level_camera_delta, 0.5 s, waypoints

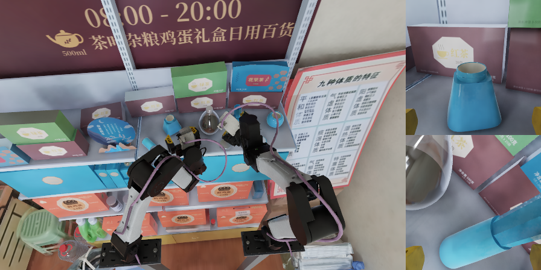R 105 741 564, -20 45 87, 65 -61 46, 76. L -120 793 560, -46 -4 89, 89 0 46, 82. Camera 867, -2 82 57, 100 3 0

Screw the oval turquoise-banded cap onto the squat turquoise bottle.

R548538474461484457499 L500506499498500502501
